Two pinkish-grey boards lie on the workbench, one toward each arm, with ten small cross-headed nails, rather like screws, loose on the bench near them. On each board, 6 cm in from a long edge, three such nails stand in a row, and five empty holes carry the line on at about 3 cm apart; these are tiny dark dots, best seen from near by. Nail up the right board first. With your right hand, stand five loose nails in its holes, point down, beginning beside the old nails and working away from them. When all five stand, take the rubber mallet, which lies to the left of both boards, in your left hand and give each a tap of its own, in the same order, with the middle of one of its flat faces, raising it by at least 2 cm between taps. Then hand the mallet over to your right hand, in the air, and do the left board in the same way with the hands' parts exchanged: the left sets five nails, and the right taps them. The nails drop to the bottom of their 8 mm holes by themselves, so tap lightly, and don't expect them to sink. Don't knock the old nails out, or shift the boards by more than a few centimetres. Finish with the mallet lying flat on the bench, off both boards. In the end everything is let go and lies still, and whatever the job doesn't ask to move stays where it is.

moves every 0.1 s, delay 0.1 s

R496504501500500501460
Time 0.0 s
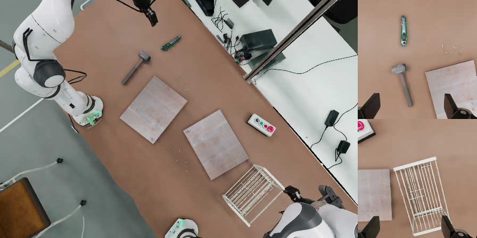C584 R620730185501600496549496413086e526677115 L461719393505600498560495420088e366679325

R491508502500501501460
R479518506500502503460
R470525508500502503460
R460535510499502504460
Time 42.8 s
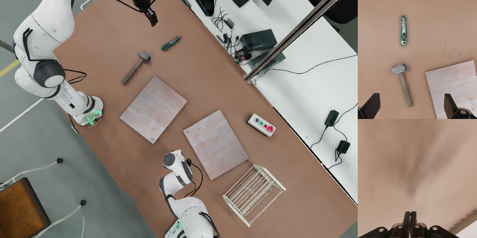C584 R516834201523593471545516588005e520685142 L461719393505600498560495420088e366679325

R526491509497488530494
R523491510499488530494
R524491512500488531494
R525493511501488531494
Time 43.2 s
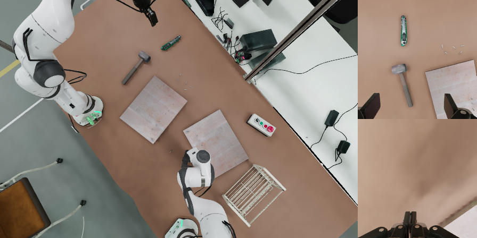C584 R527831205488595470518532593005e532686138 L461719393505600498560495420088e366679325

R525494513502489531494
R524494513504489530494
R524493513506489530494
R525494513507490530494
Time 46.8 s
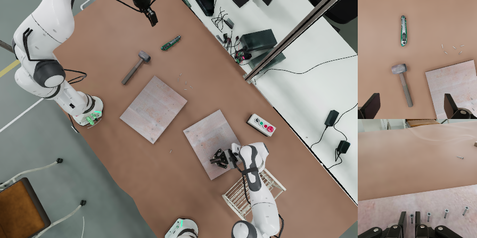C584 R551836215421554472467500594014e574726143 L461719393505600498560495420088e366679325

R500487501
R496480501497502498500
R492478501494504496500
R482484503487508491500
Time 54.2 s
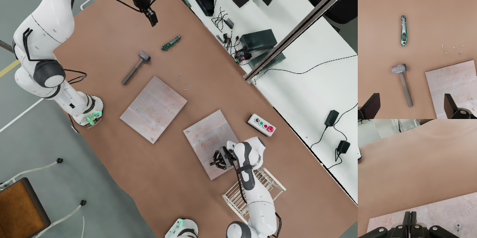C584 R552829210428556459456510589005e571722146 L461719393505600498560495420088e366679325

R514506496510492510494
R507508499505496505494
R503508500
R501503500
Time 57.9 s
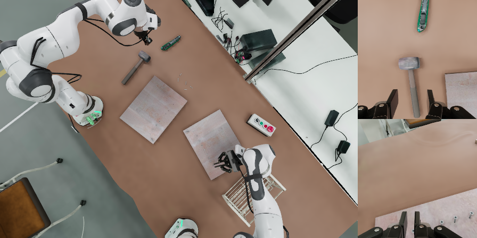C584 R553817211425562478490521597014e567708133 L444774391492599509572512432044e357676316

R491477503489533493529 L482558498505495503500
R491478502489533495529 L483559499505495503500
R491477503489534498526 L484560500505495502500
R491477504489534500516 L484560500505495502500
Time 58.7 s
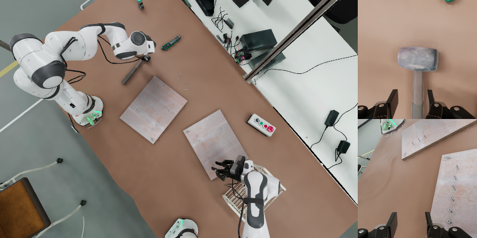C584 R548798213426562528565554554044e541683120 L431821389482597518579525444044e366679326

R492478504490531515500 L498526502
R492478504490530517500 L499516501
R493478504491528520500 L501506501
R494477503491528521500
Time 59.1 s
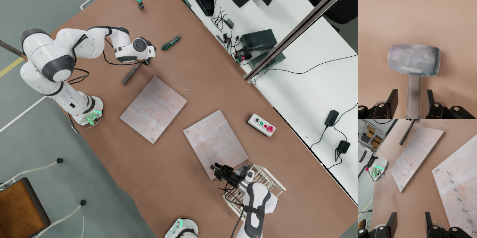C584 R545789215430550551563577512044e527678117 L430829389482596519579526445044e371682331

R494477503492525523500
R494477503492524525500
R494481503494519523500
R496484502496515519500
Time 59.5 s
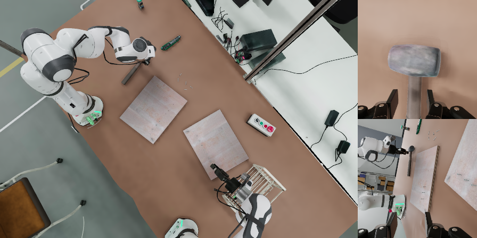C584 R542780216437531571528595483044e517676116 L430829390482596520579526445044e371682332

R498489502497509514500
R500492502499505508500
R501496501500502503500
R500498501
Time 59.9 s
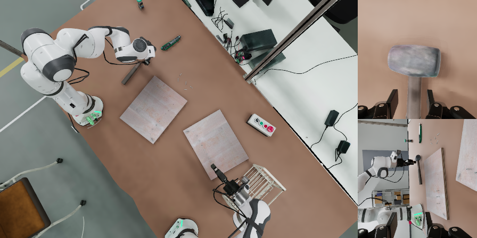C584 R542777217438526574516597480044e515676116 L430829390482596520579526445044e371682332

hold
hold
hold
hold
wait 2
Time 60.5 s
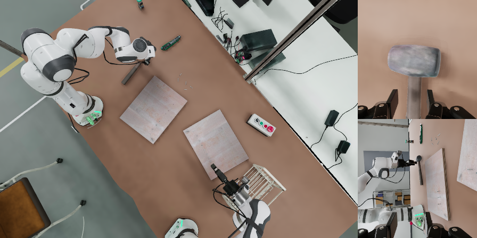C584 R542777217438526574517597480044e514676116 L430829390482596520579526444044e371682332

hold
L498506499500502500500
L496512499500503500500
L495522500499503500500
L494527503
L496523505
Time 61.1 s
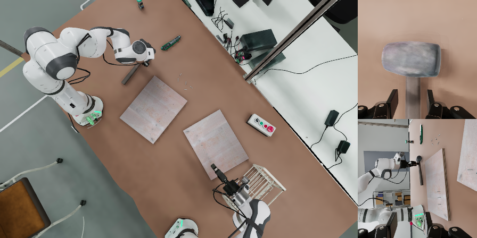C584 R542777217439526574517597480044e514676116 L428837390482596519577526442044e373684335

L498515504
L501503503501501500460
L501499501501501500460
L500498500500500500460
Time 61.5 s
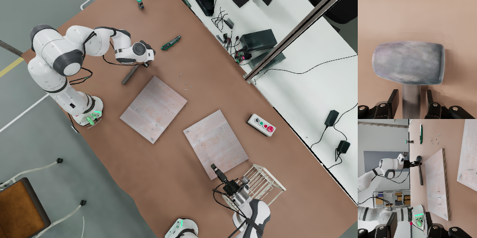C584 R542777217439526574517597480044e514676116 L428840391483596520577526441029e376686338

L499499500500500500467
L500499500500500500474
L500499500500500500474
L500499500500500500474
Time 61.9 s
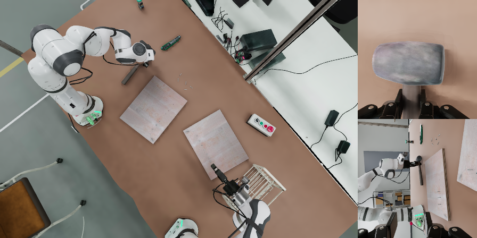C584 R542777217439526574517597480044e514676116 L428840391483596520577526441026e375685337

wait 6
L499494500
L500487500
L503480494499500498490
L507478487497500497490
L516483471494500495490
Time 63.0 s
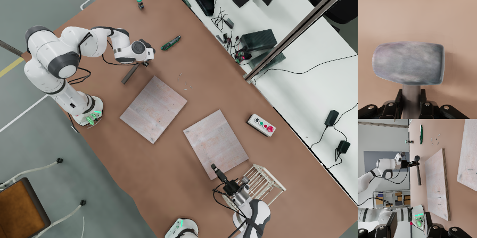C584 R542777217439526574517597480044e514676116 L430832387486597518578522441026e372682333

L524487461492500493490
L531491450491501490490
L532492448490501489490
L533493448490500488490
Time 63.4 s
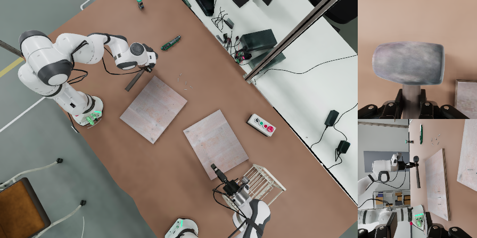C584 R542777217439526574517597480044e514676116 L443828367500600505579503438026e369680326

L534494447489500489490
L534495448490501489490
L534495448490501489490
L535494448490500488490
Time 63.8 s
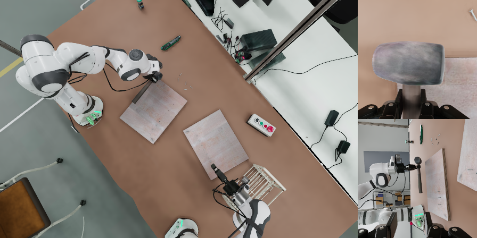C584 R542777217439526574517597480044e514676116 L455826347514599492577484438026e370679321

L534495447489500488490
L535496448490500488490
L537497449490500488490
L537497448490500488490
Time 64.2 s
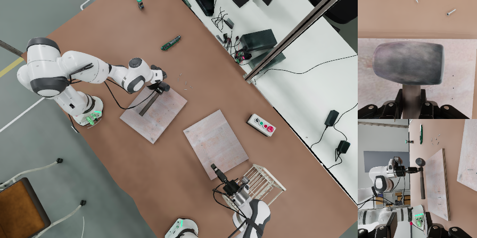C584 R542777217439526574517597480044e514676116 L469824324529593477572463442026e373680320

L537496448489500488490
L536496449490500488490
L537496451490500488490
L537497451490499488490
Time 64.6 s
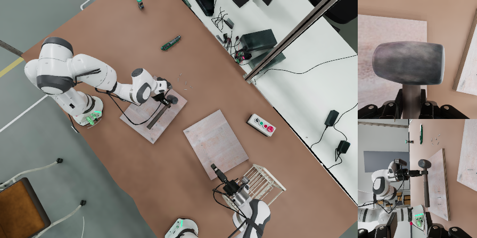C584 R542777217439526574517597480044e514676116 L485822299545580462562441449026e383685324

L537496450490499489490
L536496450490499489490
L536497449490499489490
L536497450490499488490
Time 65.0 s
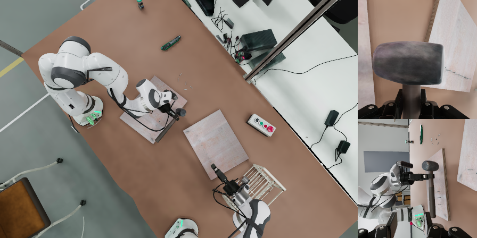C584 R542777217439526574517597480044e514676116 L499820276558565450551424460026e394693327

L536498451491500488490
L535498450491500489490
L535499450490499490490
L536499450490499489490
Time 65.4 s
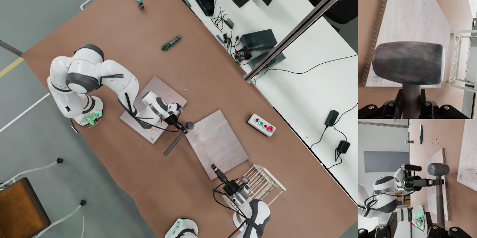C584 R542777217439526574517597480044e514676116 L512818257566549443539413470026e403700323

L536499451491500489490
L534500450491500490490
L534499450491500490490
L530500457492499491490
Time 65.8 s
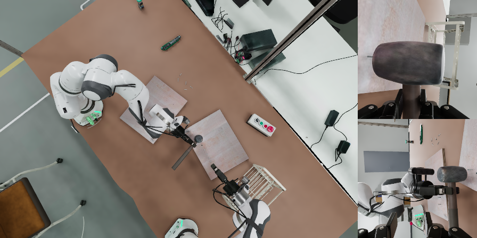C584 R542777217439526574517597480044e514676116 L527816233572527436521404484026e414712317

L526501464493500493490
L517501478496500495490
L511501486497500497490
L504503495
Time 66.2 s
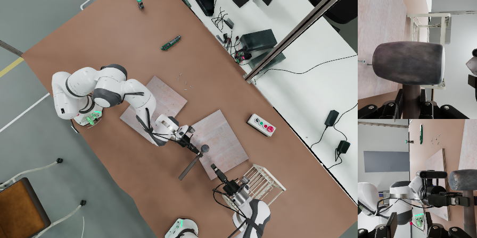C584 R542777217439526574517597480044e514676116 L533815224574518435515402490026e419720313

L502502499
L500503500
L500503500
L500502499
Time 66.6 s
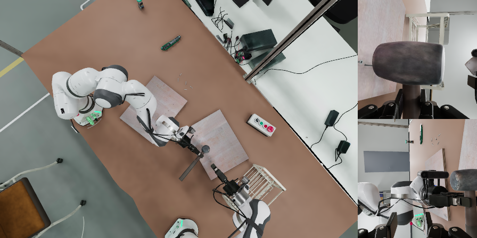C584 R542777217439526574517597480044e514676116 L534815224574518435515402490026e419721312

L500502499
L500502499
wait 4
L499507498
L499513496
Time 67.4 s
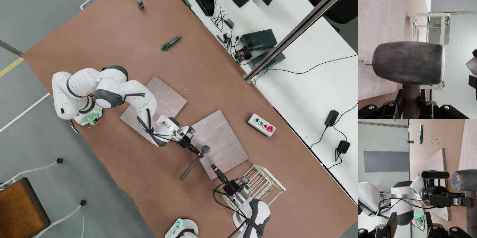C584 R542777217439526574517597480044e514676116 L533817223574518435515402490026e420723312

L500519497
L501519499
L501514501
L501509500
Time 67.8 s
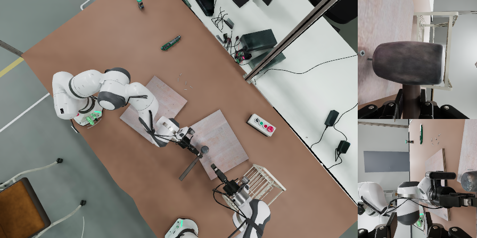C584 R542777217439526574517597480044e514676116 L533824223574518435515402490026e422726311

L500505499
L499506500
L500495497
L501483495
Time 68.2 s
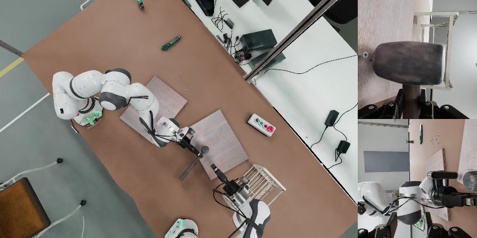C584 R542777217439526574517597480044e514676116 L534824223574517435515402491026e422726310

L506474485
L510472478
L508496483
L504516494
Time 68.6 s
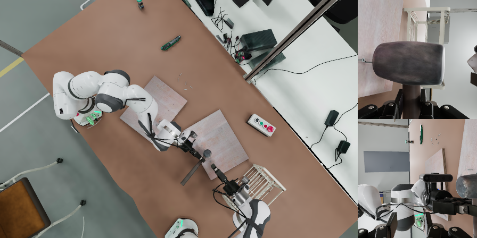C584 R542777217439526574517597480044e514676116 L537816215574518435515402490026e421726307

L502526504
L502521502
L501511498
L500508498
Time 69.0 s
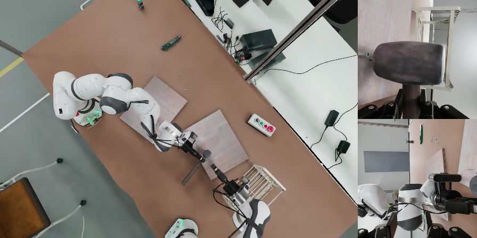C584 R542777217439526574517597480044e514676116 L537824215574518435515402490026e423730306

L500505500
L499506501
L501495498
L502483496
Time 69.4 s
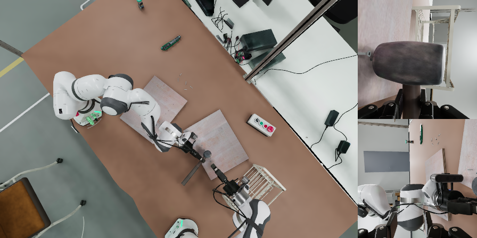C584 R542777217439526574517597480044e514676116 L538824215574517435515402491026e423730305

L507474487
L511472480e498497491
L509496484e503511492
L505516494
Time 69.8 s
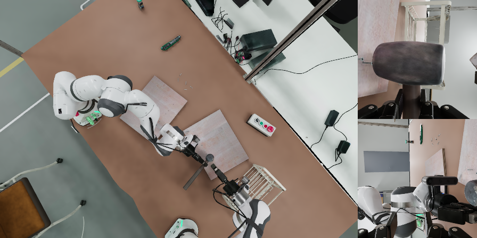C584 R542777217439526574517597480044e514676116 L541814208574518435515402490026e423729303

L502526502
L501520501
L501511499
L500508499
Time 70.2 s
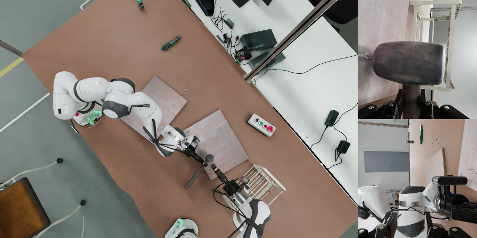C584 R542777217439526574517597480044e514676116 L541824209574518435515402490026e424735302

L501506500
L500507500
L500496498501500501490
L501486495503500502490
